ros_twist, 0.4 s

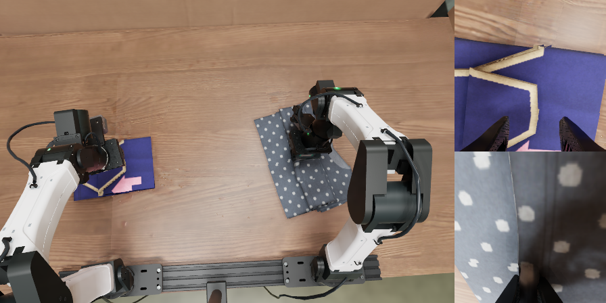R 294 -217 30, -20 25 -95, 5 -96 -26, 12. L 307 270 77, 34 -5 -94, 20 -97 13, 39. Camera 68 -11 828, 30 -2 -95, -5 -100 0

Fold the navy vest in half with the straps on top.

right_twist: {linear: {x: 0.000, y: 0.000, z: 0.000}, angular: {x: 0.00, y: 0.00, z: 0.00}}
right_gripper: {position: 0.000}
left_twist: {linear: {x: -0.002, y: -0.002, z: -0.006}, angular: {x: 0.00, y: 0.01, z: 0.00}}
left_gripper: {position: 0.039}
